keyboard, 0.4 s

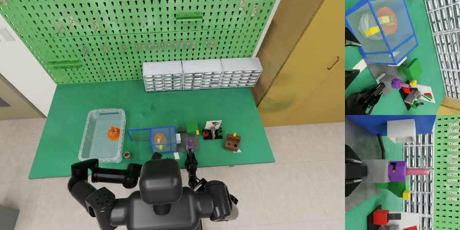R 116 1387 533, -3 8 100, 100 -1 3, 20. L -69 1209 428, 35 58 74, 90 0 -43, 33. Camera 1425, -1 85 53, 100 1 0

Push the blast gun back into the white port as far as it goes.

R> d2 r25 w1 q2 x16
